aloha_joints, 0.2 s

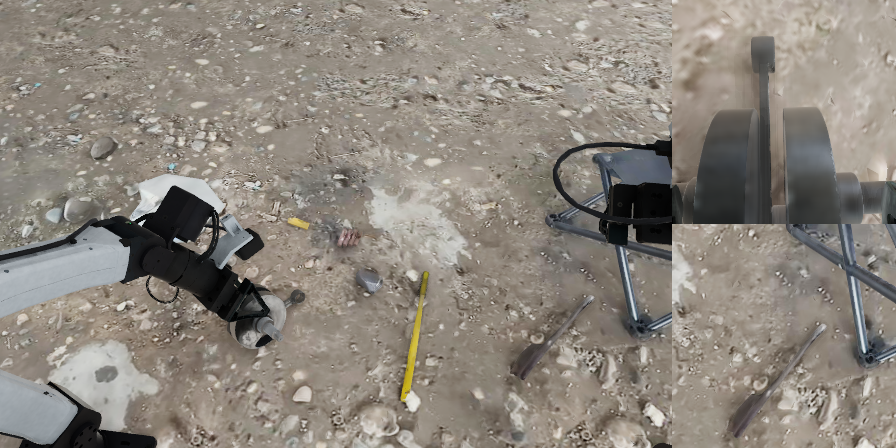R joints -13 76 99 -83 -5 -11, 275 -390 312, 50 -3 -86, -3 -100 1, 98. L joints -24 82 46 -29 30 4, 245 138 81, 13 -60 -79, -61 -68 42, 84. Camera -132 -50 787, 61 7 -79, 11 -99 0
[-0.420, 1.430, 0.797, -0.510, 0.521, 0.076, 0.86, -0.230, 1.327, 1.725, -1.447, -0.089, -0.184, 1.00]

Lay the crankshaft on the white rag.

[-0.438, 1.451, 0.785, -0.476, 0.486, 0.051, 0.85, -0.230, 1.327, 1.725, -1.447, -0.089, -0.184, 1.00]
